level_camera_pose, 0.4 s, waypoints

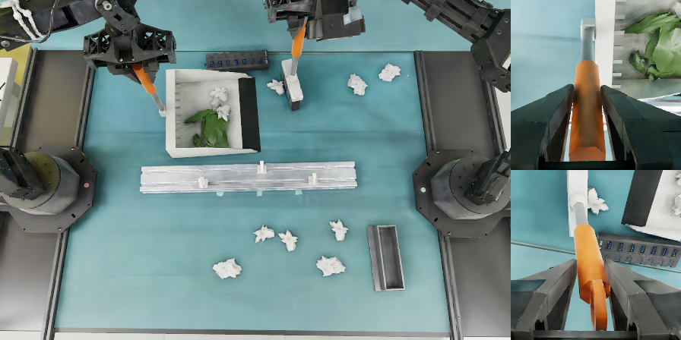R 79 541 427, -10 100 -1, -97 -10 -23, 19. L -226 586 361, -1 100 -1, 100 1 7, 18. Camera 786, -1 96 27, 100 1 0
R520635357490600499403490477019 L444646340499600499600501507018

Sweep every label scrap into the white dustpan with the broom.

R503635350489599499403489477000 L444647340499600499600501507000
